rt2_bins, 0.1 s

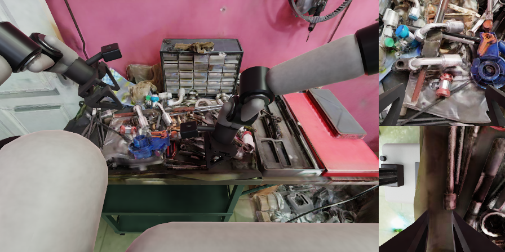R 364 3 62, -18 28 -94, 98 4 -18, 25. L 495 266 188, 20 -54 -82, -94 -34 0, 89. Base. Camera 65 61 505, 70 0 -71, 1 -100 0

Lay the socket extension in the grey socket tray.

0 127 128 126 128 129 128 186 128 128 128 128 128 128 2 128 128 128
